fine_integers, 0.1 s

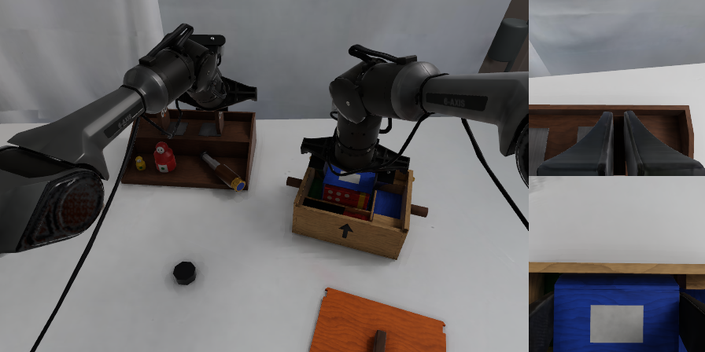R 479 -151 63, 33 -12 -94, -33 -95 0, 81. L 633 88 117, 71 -5 -71, -7 -100 0, 8. Camera 16 -10 485, 74 1 -67, 1 -100 -1
47862,-15054,6277,29889,-4993,5418,8142,63319,8808,11721,28717,-995,11896,785

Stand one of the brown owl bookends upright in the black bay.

47534,-14808,7209,29900,-4984,5385,9574,63318,8807,11721,28741,-966,11871,0
